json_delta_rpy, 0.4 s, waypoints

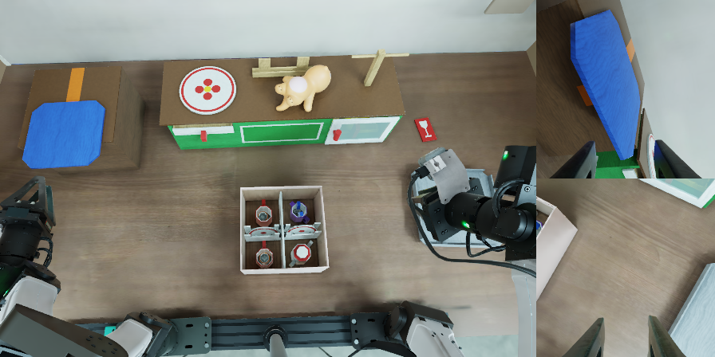R 228 -254 231, 45 23 -86, 45 -89 0, 23. L 286 461 195, 98 -1 -18, 17 -29 94, 34. Camera 68 28 791, 35 -1 -94, -3 -100 0

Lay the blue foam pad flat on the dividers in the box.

{"right": {"position": {"x": 0.0, "y": -0.3, "z": -0.1}, "rotation": {"roll": -0.1, "pitch": -0.1, "yaw": 0.0}, "grip": 0.25}, "left": {"position": {"x": -0.9, "y": -6.2, "z": -25.2}, "rotation": {"roll": -17.4, "pitch": -2.6, "yaw": 5.3}}}
